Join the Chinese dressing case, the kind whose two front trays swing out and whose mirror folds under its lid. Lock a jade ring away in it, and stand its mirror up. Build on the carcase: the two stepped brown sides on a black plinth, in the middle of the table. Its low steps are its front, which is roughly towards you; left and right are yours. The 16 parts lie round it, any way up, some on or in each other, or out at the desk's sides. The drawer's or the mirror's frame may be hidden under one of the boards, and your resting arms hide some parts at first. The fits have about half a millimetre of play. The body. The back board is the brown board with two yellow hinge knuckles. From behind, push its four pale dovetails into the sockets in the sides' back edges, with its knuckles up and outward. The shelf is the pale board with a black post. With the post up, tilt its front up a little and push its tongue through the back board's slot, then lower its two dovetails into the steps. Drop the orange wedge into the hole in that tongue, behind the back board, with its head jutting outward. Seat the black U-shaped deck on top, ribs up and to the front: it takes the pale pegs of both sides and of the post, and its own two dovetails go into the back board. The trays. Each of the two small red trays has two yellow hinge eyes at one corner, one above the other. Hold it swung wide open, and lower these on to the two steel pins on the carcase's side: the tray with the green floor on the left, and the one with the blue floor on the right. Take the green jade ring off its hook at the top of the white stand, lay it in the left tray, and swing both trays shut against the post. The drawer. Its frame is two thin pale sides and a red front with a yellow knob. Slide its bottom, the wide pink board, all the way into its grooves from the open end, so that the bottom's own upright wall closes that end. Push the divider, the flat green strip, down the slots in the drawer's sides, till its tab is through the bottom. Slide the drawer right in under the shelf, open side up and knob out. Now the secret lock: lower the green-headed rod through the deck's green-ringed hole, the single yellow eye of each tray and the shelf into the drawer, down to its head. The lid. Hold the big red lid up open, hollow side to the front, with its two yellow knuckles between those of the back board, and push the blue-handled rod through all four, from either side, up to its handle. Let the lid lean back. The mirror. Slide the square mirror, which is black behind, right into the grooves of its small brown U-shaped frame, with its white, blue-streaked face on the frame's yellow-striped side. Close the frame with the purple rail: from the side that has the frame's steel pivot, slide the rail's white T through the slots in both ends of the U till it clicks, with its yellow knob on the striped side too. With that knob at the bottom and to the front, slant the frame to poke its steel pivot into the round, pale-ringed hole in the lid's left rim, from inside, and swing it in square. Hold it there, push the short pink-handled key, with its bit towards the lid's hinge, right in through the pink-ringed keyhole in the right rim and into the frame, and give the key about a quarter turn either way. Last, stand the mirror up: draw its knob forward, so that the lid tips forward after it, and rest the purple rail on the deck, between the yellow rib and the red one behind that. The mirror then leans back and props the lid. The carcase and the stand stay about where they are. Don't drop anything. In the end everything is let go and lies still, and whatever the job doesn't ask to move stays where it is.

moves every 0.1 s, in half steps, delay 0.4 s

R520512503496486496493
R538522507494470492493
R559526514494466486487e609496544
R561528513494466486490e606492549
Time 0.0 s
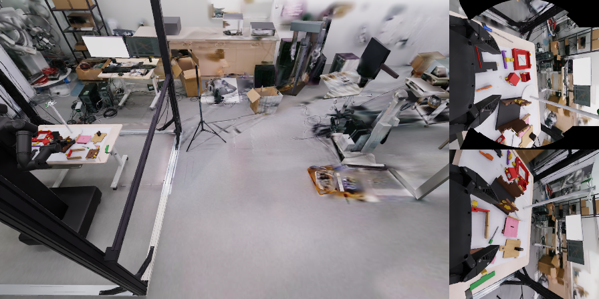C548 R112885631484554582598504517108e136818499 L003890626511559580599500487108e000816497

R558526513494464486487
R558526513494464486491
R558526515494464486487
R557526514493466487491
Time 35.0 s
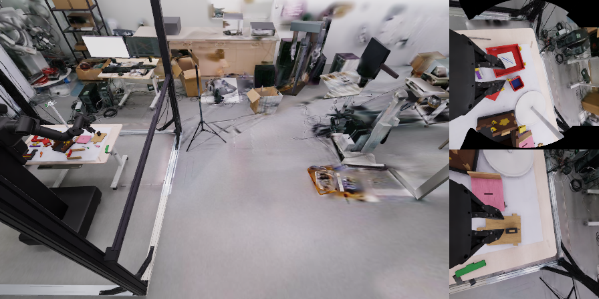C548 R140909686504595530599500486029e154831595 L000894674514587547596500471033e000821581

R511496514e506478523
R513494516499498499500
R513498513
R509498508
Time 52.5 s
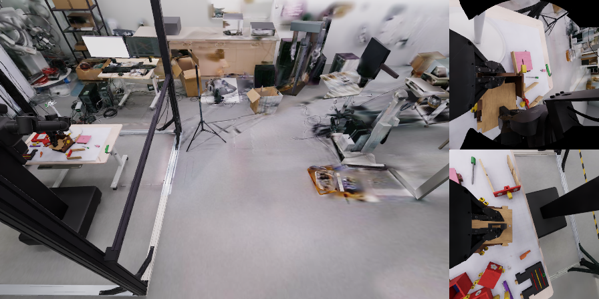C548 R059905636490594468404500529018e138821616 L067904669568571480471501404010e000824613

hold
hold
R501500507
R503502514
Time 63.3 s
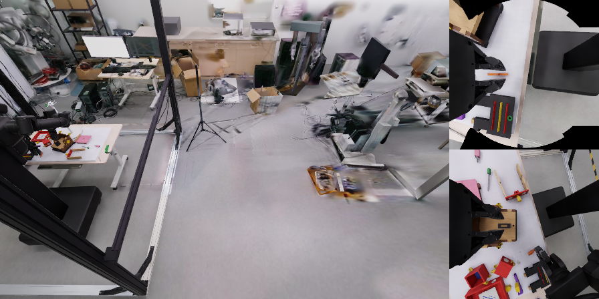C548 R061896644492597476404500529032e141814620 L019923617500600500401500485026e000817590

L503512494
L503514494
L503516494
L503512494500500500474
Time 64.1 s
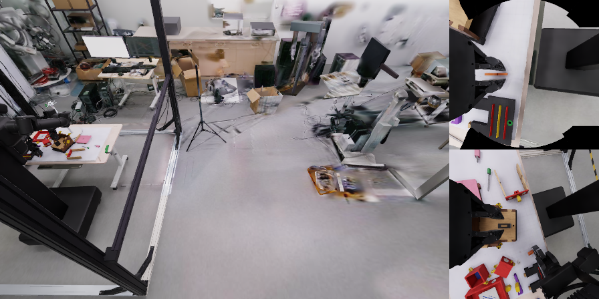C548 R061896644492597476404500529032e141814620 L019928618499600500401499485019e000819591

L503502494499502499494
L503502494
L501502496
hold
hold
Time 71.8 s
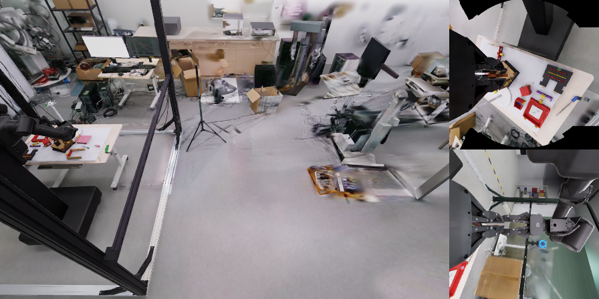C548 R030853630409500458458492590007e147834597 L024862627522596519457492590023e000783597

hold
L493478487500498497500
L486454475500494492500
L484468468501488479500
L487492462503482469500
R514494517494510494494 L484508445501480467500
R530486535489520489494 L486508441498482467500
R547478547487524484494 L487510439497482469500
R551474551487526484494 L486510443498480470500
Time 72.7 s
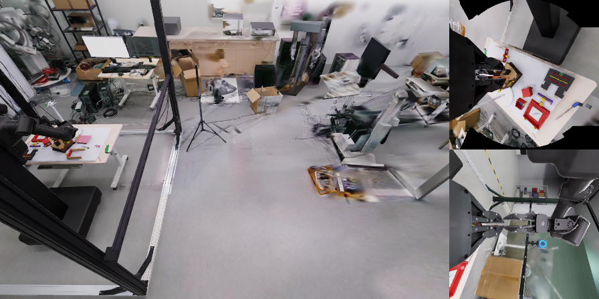C548 R030853630409500458458492590007e149833597 L022856622534591522450498586023e000779580

R535480535493518490494 L491510455496486482500
R535480535490518490494 L491510455494486480500
R541478544486524486494 L494506458500486472500
R537482537493518490494 L489510460496486479500e530450442
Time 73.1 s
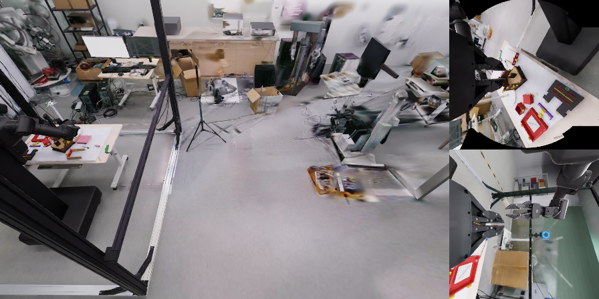C548 R037850638404507473473505596007e157828595 L020857612551581529440509580023e000772548

R535478535493518490494 L491514463496486482500e523458469
R543478545486524486494 L496512462500484477500
R538478538493518490494 L493514465497486483500
R535478538493518490494e523478491 L503516475501488487500
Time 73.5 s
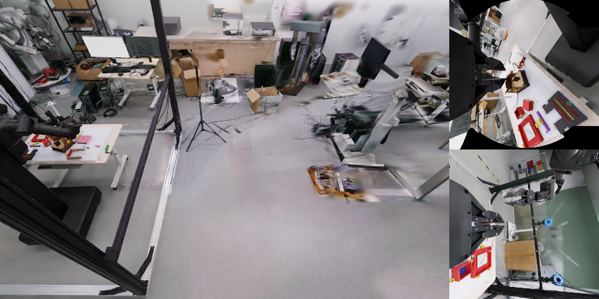C548 R045847646402513487489515598007e168821592 L019857605562571534436520574023e000762529

R541480544486524486494 L516516484510488484500
R534478537493518490494 L514516483506490489500
R534478537493518490494 L524520490510490493500e479528530
R543478545487524487494 L538522504520490494500e468552552
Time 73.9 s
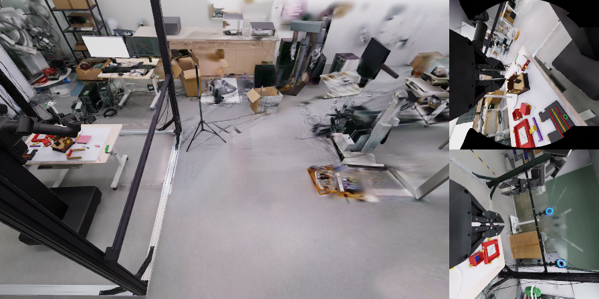C548 R051845653402521498503523597007e173816591 L019859600566563541433525570023e000759526

R537478539493518490494 L535522493511494494500
R535476538493518490494 L541522501514494500500
R541478544489522486494 L554526517524492504500
R535474541493518487494 L552520510518496501500
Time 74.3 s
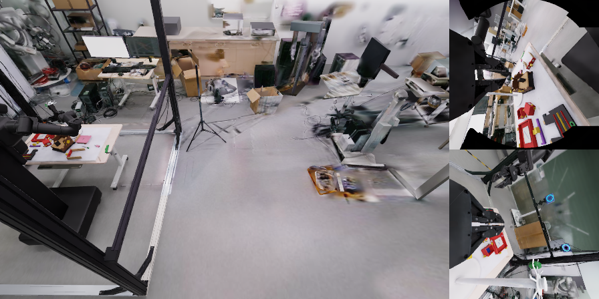C548 R059841661405530511520531593007e177811590 L024862600566554553429521567023e000765530

R534474539493518490494 L552522510520496503500
R540476542489522489494 L558526518527494504500
R535476541493518490494 L559522505520500503500
R530482538493520490494 L558524504520500503500e548596607
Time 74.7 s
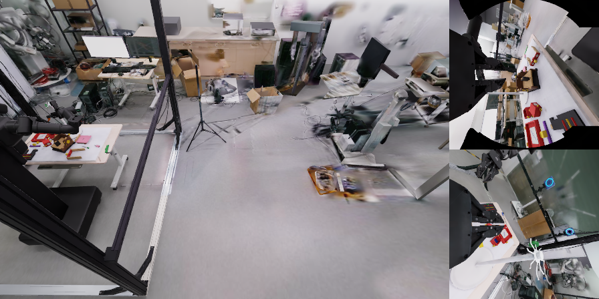C548 R066838669410539521535534587007e179805591 L032866602562547563425511565023e000781548

R533490538489524486494 L559528514527494507500e565608585
R524488530491518489494 L557524511521496504500
R518496527491518492494e486508517 L555522513521498504500
R517512525487524487494e482514521 L555526524527498510500
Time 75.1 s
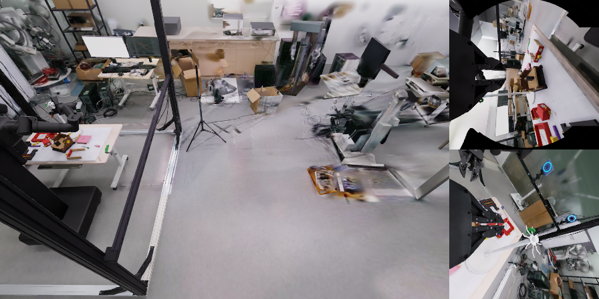C548 R074836677419550531553538576007e179802594 L043871607555536575421494561023e000802577

R510510518490518490494 L548516517520500506500
R503520511490518490494 L545514522520502508500
R503542508486526486494 L551520531525504514500
R497532500489516492494 L538510524518502510500
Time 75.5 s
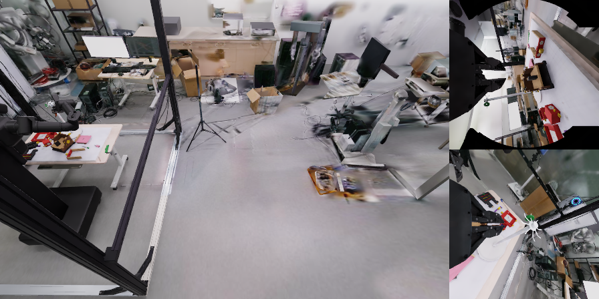C548 R078837681429559538566538565007e177802597 L053875611552526581420482557023e000816586

R490536496489516492494 L534510525516506513500
R493556501486526486494 L543514537521510518500e545508545
R483572492482528484494 L551510551526514523500e550500558
R484574490482528484494 L550510552526518525500
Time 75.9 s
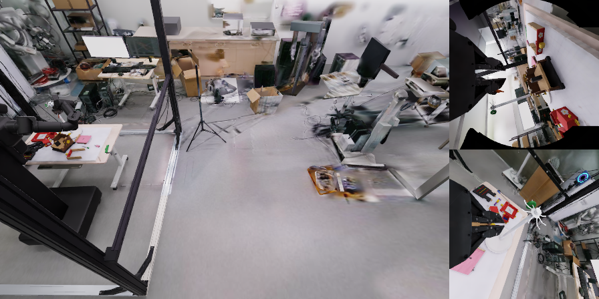C548 R079843683439567542577537552007e173805601 L061877615552517584423468555023e000824593

R483572489482528484494 L545510551524518527500
R483574489482528484494 L545508554524518527500
R483574489482528484494 L548506554524518527500
R484574487482528484494e439546513 L545508554526516525500
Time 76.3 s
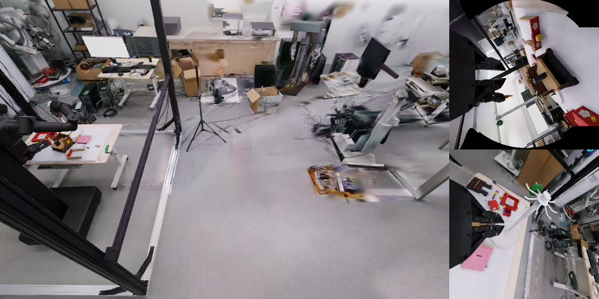C548 R078856683460579546591530528007e166811604 L071881624559514580437446556023e000825602

R484574487482530484494e434544513 L547508552526518525500
R483574489482530484494 L547508552524518527500e554472551
R489546492489516492494 L528502534516510516500e538478538
R490540493489514492493 L526502528514510514500
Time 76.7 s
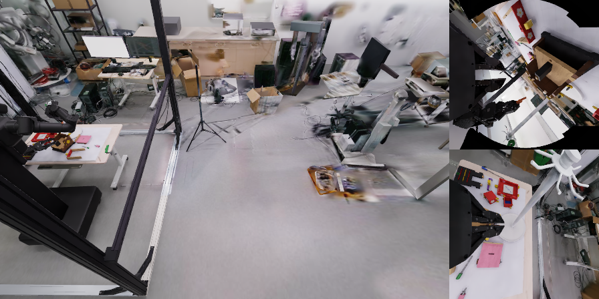C548 R076871682480589542598520504007e156818608 L080884634566513574456427552023e000822610

R497544497489520489493 L524510530514510517500
R489544494489518492493e463500520 L528504534516510516500
R493526496493510496493e487488518 L518502521510506510500
R497518500496508493493 L514502517509506508500
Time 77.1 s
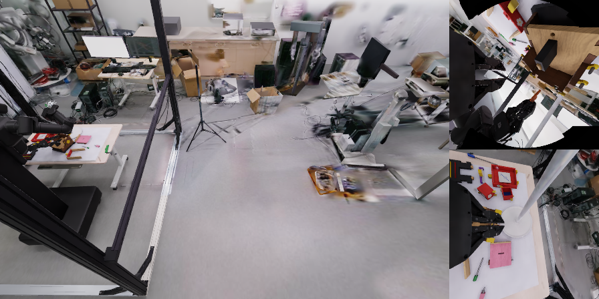C548 R075880681492593536599513490007e147823610 L086885640570514570469417547023e000819616

R497520500494510494493 L516504516509506508500
R494522497494508494493 L514502517509506508500
R499518499496508496493e489490514 L513502513507506507500
R499516499496508496493e493484516 L511502514507504507500
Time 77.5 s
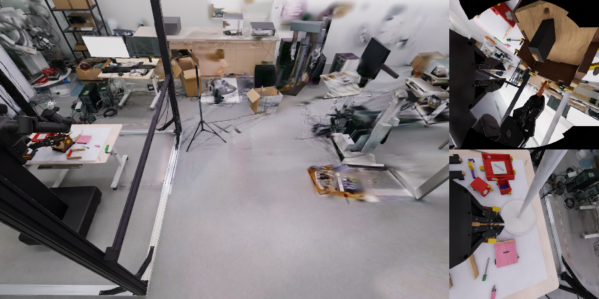C548 R073887680501595531598506479007e141823612 L090886645573515567480411542023e000816619

R500514500497506494493 L510502513506504506500
R500514500496506496493 L511500511506504506500
R496516499497506497493 L510502513506504506500
R500508500e496490510 L507500507504502504500
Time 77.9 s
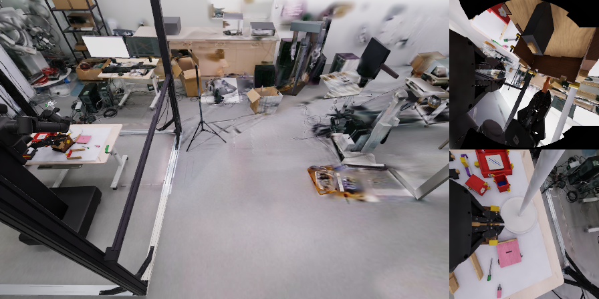C548 R073890680505596528596503474007e138823614 L092887648574515565485409538023e000815621

R499504499e501488510 L501500504
hold
hold
hold
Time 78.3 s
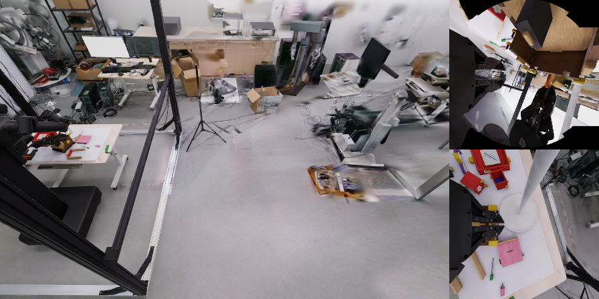C548 R072893679508596526595500470007e136822616 L094887649575516564488407536023e000814622

hold
hold
hold
hold
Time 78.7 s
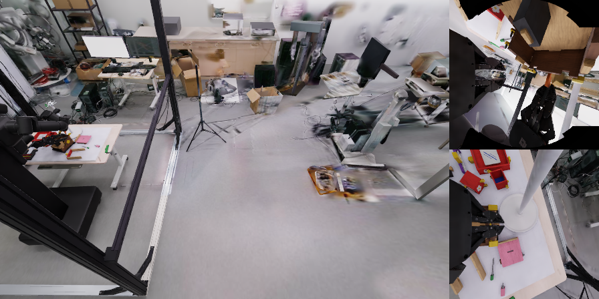C548 R072892679508596526596500471007e136821616 L094887649575516564489407536024e000814622

R500508494496500501493
R499516490492500503493
R496518490492500503493
R493518490492500503493e500486511
R496510493e503482514
R504508501
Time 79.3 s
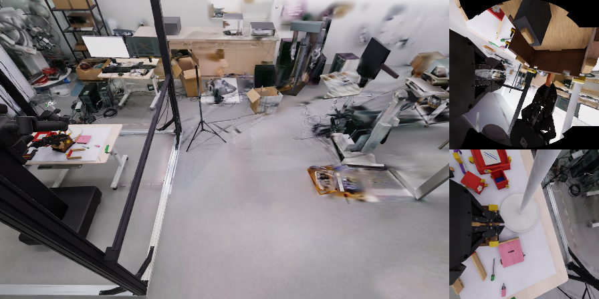C548 R073894679507597523595500470007e136820617 L094887649575516564489407536024e000814622

R501512501
R499512499
R497512497
R497516494e503488508
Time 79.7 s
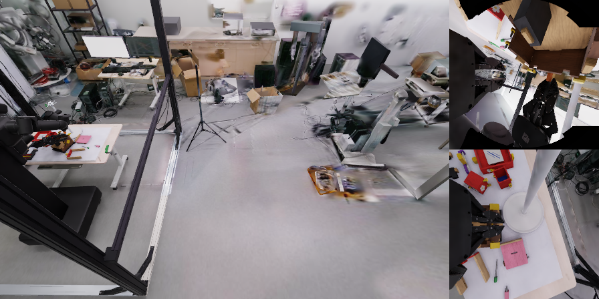C548 R072897677506598520595500470007e136819618 L094887649575516564489407536024e000814622

R497516494e504484510
R503506500
hold
hold
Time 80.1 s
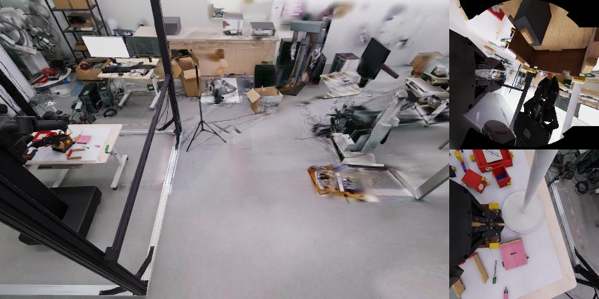C548 R071900677505598519595501470007e136818618 L094887649575516564489407536024e000814622

hold
hold
hold
R500504500
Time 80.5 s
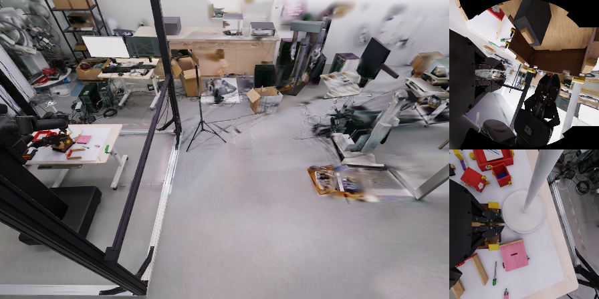C548 R071900677506598520596500470007e136817619 L094887649575516564489407536024e000814622

R500510500503500500493
R500512500
R499514496
R499514496
R499514496e500492506
R499510496e501490507
hold
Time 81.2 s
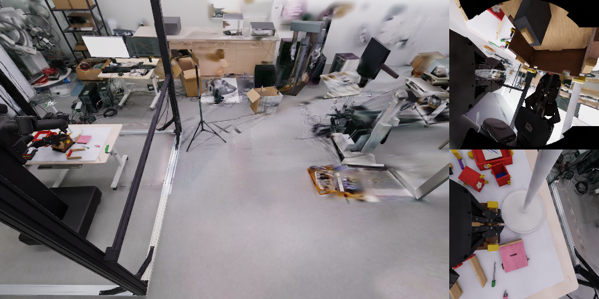C548 R071902677506598521595501470007e136817619 L094887649575516564489407536024e000814622

hold
hold
hold
R500504500
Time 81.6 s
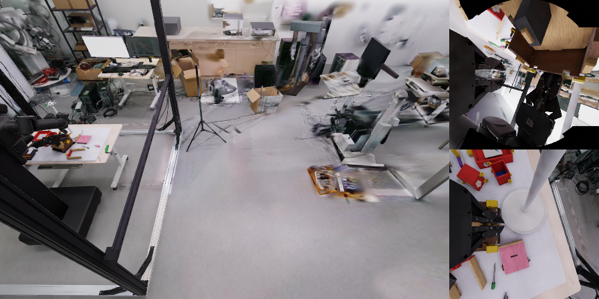C548 R071904677506598521595501470007e135817620 L094887649575516564489407536024e000814622

R500508497503500500493
R500512497
R499514496
R499512496
R500512497
R500514497e494494506
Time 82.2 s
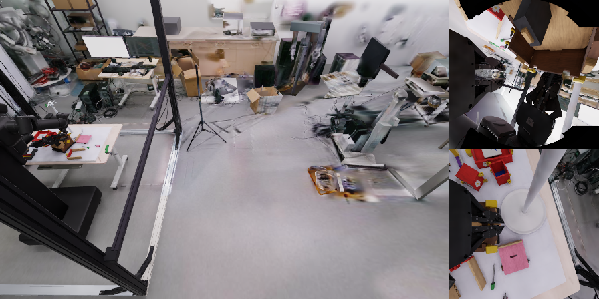C548 R071905677506597522595501470007e135817620 L094887649575516564489407536024e000814622

R500518497e494494506
R501516496
R500514494
R501512493
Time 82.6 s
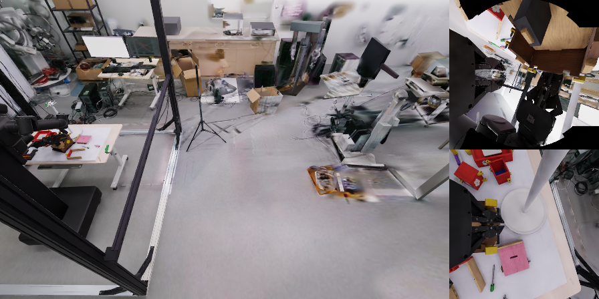C548 R071906677506597522595501470007e135817620 L094887649575516564489407536024e000814622

R500512492
R500512492
R500512492
R500512492
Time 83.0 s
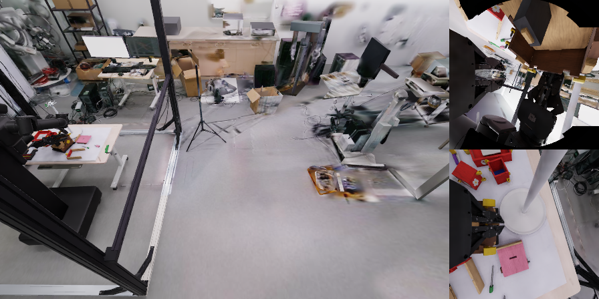C548 R071907677506597523595501470008e134816620 L094887649575516564489407536024e000814622

R500512492
R500512492
R500512492
R500512492
R500512492
R500512492
R500508494499500499517
R500504497499500499517
R500504497500498500514
R499500499500498500506
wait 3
R504474496500500503500 L477502480492498503507
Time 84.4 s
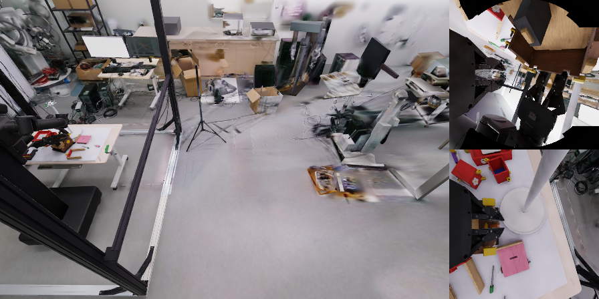C548 R071907677506597522595501470022e135816620 L094887649575516564489407536024e000814622

R507448490 L456504459483496509507
R508436494501504504500 L443506452480496509505
R523440500503504511500 L443506458480496509509
R544446504503504514500 L438512463479494510508
R558450507503506514500 L439512468480496509506
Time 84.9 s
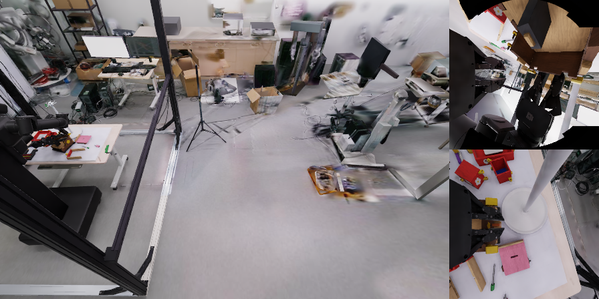C548 R072903675506597522596501471022e138815620 L090887646573522565491409541028e000813622

R559472503503504508500 L436518473480496509509
R568494503 L432524480479494510508
R571506500 L433524485479494510506
R572510501499500496500 L433522487480494509509
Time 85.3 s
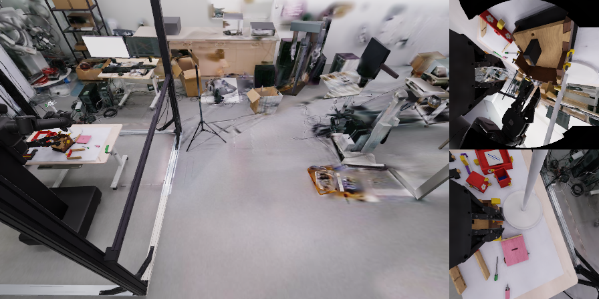C548 R079892675499597523594509468022e149811617 L079889638570535563495415553036e000808621

R571514500499498496500 L433522487482494510508
R571516500499498496500 L433524487482494510506
R554512500 L458514492487496504500
R550512501499500496500 L456516493487496504507
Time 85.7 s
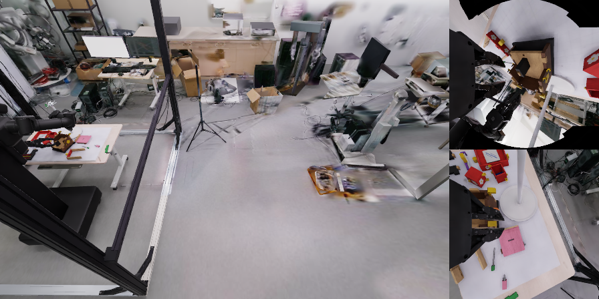C548 R093892675499597524594509468022e159808613 L065894634565548559498424565045e000803619

R561514501500498494500 L445522487483496509507
R579518503500500494500 L432524486482494510506
R551512500 L458512492489496506500
R551510500499500496500 L456514493486496506508
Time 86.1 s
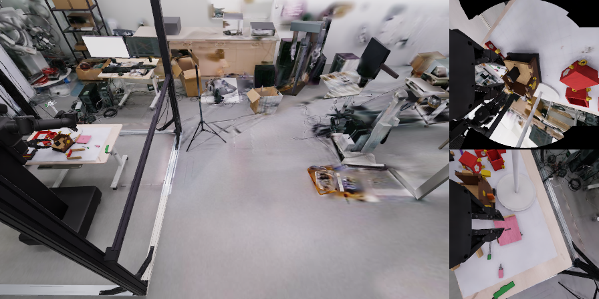C548 R106895675501597522595506469022e166805609 L054899631560559554500433574053e000798616

R559514500500498494500 L446520486482496507507
R579518503500500494500 L432524489482494510505e462478470
R551512500 L456516493489496506500e473488479
R521504501 L455514494489496506508
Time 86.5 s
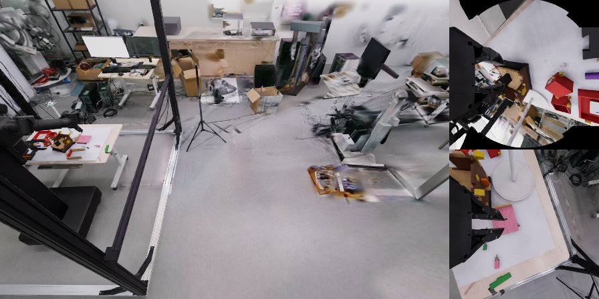C548 R115898675503598522595504470022e169804606 L045902629556567549502440580058e000794614

L442522487483496509508
L428526490482492510506
L429524489480492509509
L429524489480494509508
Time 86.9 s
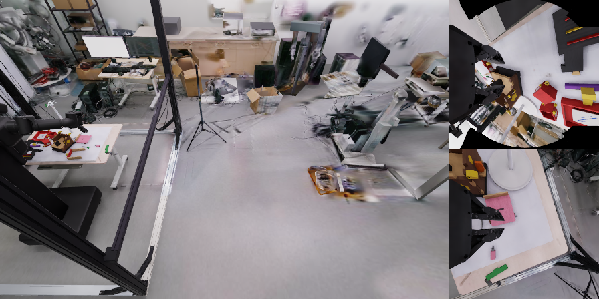C548 R126900675506597522595501470022e172802604 L035906626551575542503450586064e000790610

L431524490482494510506
L429524489482494510509
L431524487482494510507e474492466
L429524489482494510506e474498463
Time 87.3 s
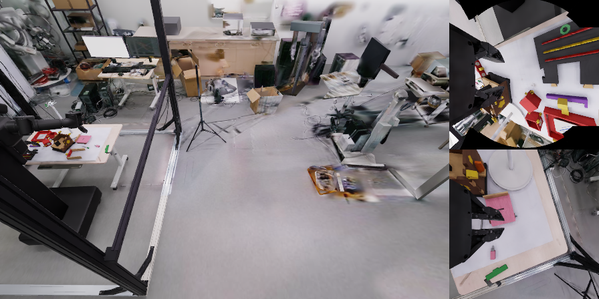C548 R126900675506597522595501470022e172802604 L021912623544584532502463593075e000786606

L431524490480492509510
L432524492480494509508
L436522490482494510506
L458514494490496507500e487506479
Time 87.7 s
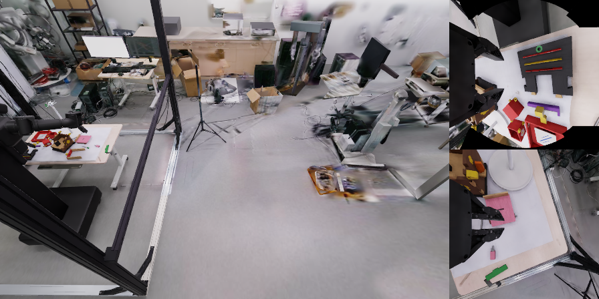C548 R126900675506597522595501470022e172802604 L007917619537591521501477597083e000783602

L467512496493496504507e486510475
L469512492490496504507
L467512493490496504506
L475510494493498501500
